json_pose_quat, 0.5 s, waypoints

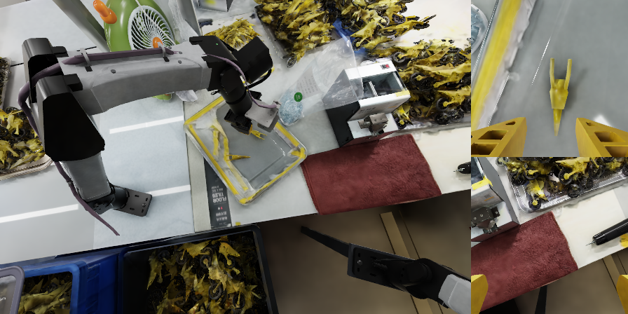R 280 -443 303, 47 -1 -88, 0 -100 1, 94. L 313 40 58, -4 -35 -94, -96 28 -6, 35. Camera 78 2 540, 24 13 -96, 23 -97 -7
{"right": {"position": [0.280, -0.443, 0.303], "rotation": [0.005, 0.970, 0.001, 0.241], "gripper": 0.094}, "left": {"position": [0.313, 0.040, 0.058], "rotation": [0.122, 0.586, -0.791, 0.130], "gripper": 0.035}}

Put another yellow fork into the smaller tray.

{"right": {"rotation": [0.005, 0.970, 0.001, 0.242]}, "left": {"position": [0.306, 0.027, 0.015], "rotation": [0.129, 0.583, -0.797, 0.090], "gripper": 0.036}}
